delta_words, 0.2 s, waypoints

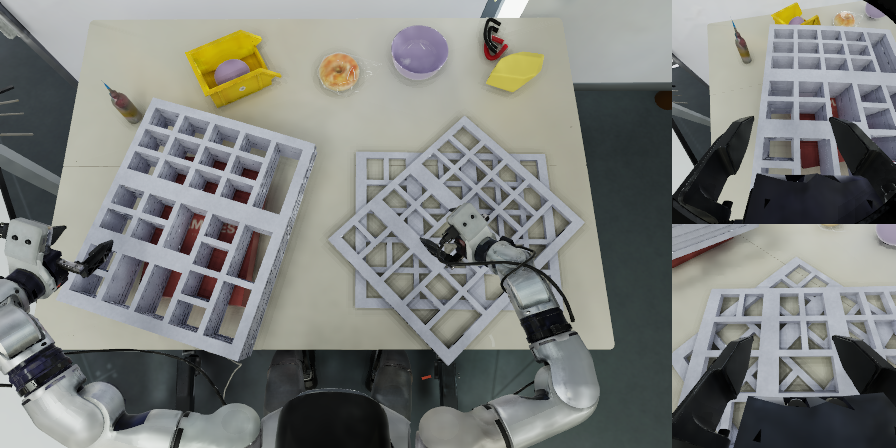R 196 784 205, -54 63 56, 73 2 69, 82. L -417 662 155, 24 62 74, 95 -1 -30, 82. Camera 880, -1 97 26, 100 1 0

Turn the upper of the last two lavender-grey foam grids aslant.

R left 1 up 4 away 2 tipaway 1 L right 0 tipaway 0 open 1
